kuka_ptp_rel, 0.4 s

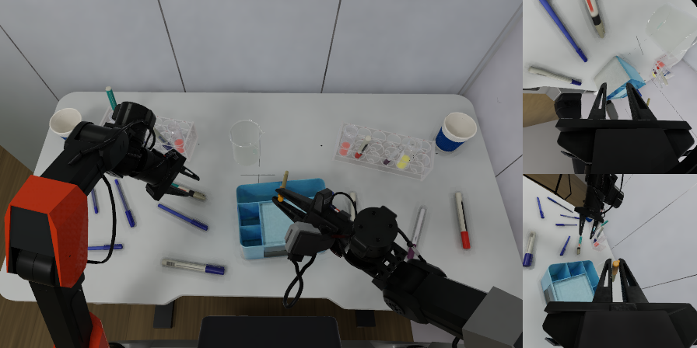R joints 44 89 -38 -42 7 -45, 267 -31 252, 60 79 -13, 61 -35 71, 11. L joints -13 118 -99 60 -32 -64, 340 155 137, 6 -54 -84, 73 -55 41, 32. Camera 5 -5 853, 45 1 -89, 1 -100 -1

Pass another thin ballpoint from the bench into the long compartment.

R: PTP_REL {A1 1.73, A2 -2.11, A3 -7.41, A4 15.64, A5 -11.21, A6 11.43}
R: GRIP(0.0)
L: PTP_REL {A1 0.32, A2 2.38, A3 1.32, A4 3.28, A5 10.13, A6 -6.00}
